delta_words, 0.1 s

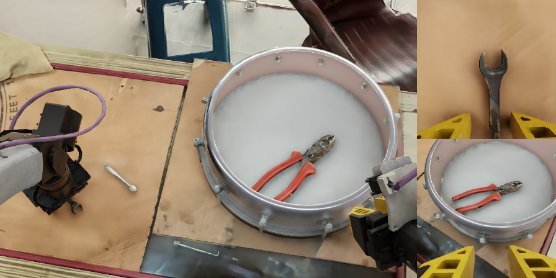R 208 662 252, -29 66 69, 92 0 39, 28. L -299 868 370, -19 97 18, 71 1 70, 31. Camera 888, -2 87 49, 100 3 0

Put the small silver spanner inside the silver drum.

R right 0 close 1 L right 2 down 5 tipnear 1 tipright 1 close 1
